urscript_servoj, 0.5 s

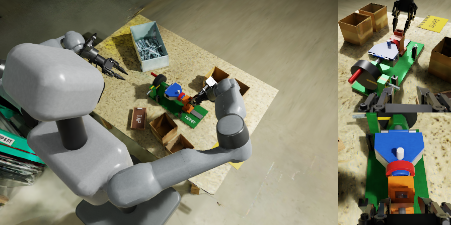R joints 44 58 -102 70 70 -7 -52, 585 -56 110, 1 57 -82, 100 -2 0, 45. L joints 96 -8 -64 -109 -51 23 57, 414 266 227, 35 -73 -59, -90 -43 0, 39. Camera -47 -406 1143, 41 33 -85, 63 -77 0
servoj([0.7631, 1.0105, -1.7855, 1.2130, 1.2265, -0.1288, -0.9147]) # right
rq_move(128) # right
servoj([1.6681, -0.1321, -1.1245, -1.8971, -0.8845, 0.3945, 0.9895]) # left
rq_move(145) # left

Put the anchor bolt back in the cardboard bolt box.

servoj([0.7829, 0.9165, -1.7180, 1.3623, 1.5061, -0.3467, -0.8319]) # right
rq_move(124) # right
rq_move(142) # left
